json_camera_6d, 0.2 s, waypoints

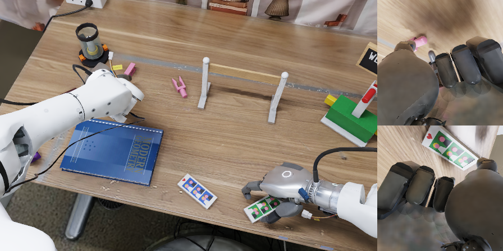R 168 196 895, -23 59 77, 46 76 -45, 52, tips -49 -133 237, -47 -194 236, -11 -138 135, 9 -142 131, 21 -151 119. L -201 -138 1098, 33 11 94, -92 -19 34, 31, tips -53 151 229, -52 191 229, -18 148 133, 0 151 127, 13 162 117. Camera 903, 0 -52 -86
{"right": {"position": [0.168, 0.196, 0.895], "rotation": [0.857, -0.255, 0.448, 0.463, 0.764, -0.450], "gripper": 0.052, "thumb": [-0.049, -0.133, 0.237], "index": [-0.047, -0.194, 0.236], "middle": [-0.011, -0.138, 0.135], "ring": [0.009, -0.142, 0.131], "little": [0.021, -0.151, 0.119]}, "left": {"position": [-0.201, -0.138, 1.098], "rotation": [-0.212, 0.977, -0.039, -0.921, -0.186, 0.343], "gripper": 0.031, "thumb": [-0.053, 0.151, 0.229], "index": [-0.052, 0.191, 0.229], "middle": [-0.018, 0.148, 0.133], "ring": [0.000, 0.151, 0.127], "little": [0.013, 0.162, 0.117]}}

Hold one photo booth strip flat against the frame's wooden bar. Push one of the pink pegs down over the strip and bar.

{"right": {"position": [0.167, 0.201, 0.901], "rotation": [0.857, -0.254, 0.449, 0.463, 0.763, -0.452], "gripper": 0.054, "thumb": [-0.049, -0.133, 0.237], "index": [-0.046, -0.194, 0.236], "middle": [-0.011, -0.138, 0.135], "ring": [0.009, -0.142, 0.131], "little": [0.021, -0.151, 0.119]}, "left": {"position": [-0.198, -0.137, 1.104], "rotation": [-0.211, 0.977, -0.039, -0.921, -0.185, 0.344], "gripper": 0.030, "thumb": [-0.053, 0.151, 0.229], "index": [-0.053, 0.191, 0.229], "middle": [-0.018, 0.148, 0.133], "ring": [0.000, 0.151, 0.127], "little": [0.013, 0.162, 0.117]}}
